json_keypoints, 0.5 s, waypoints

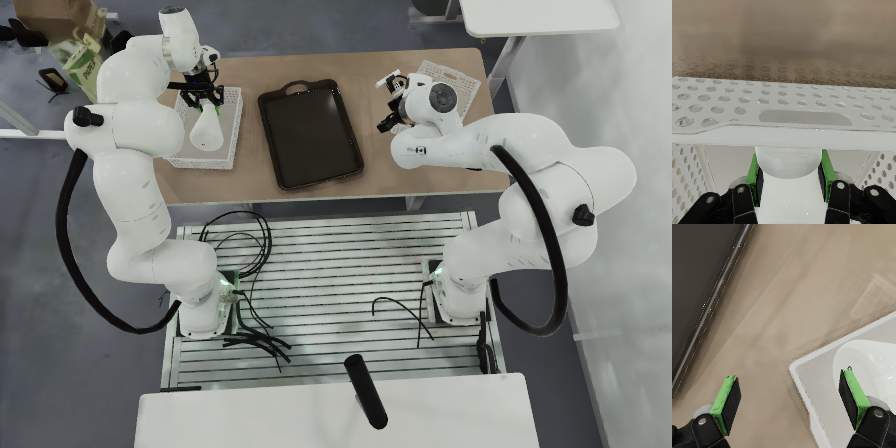R 472 -215 115, 50 20 -84, 59 -79 16, 82. L 580 391 34, -24 -1 -97, 3 -100 0, 47. Camera -279 -14 1143, 36 -1 -93, -5 -100 -1
{"right": {"points": [411.9, -239.9, 216.1, 441.6, -175.2, 106.9, 502.1, -255.3, 123.3]}, "left": {"points": [609.7, 392.1, 150.8, 581.6, 357.4, 34.5, 579.4, 424.6, 34.4]}}

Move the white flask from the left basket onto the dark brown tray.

{"left": {"points": [608.6, 389.7, 203.2, 580.9, 375.1, 86.6, 580.3, 402.5, 86.5]}}
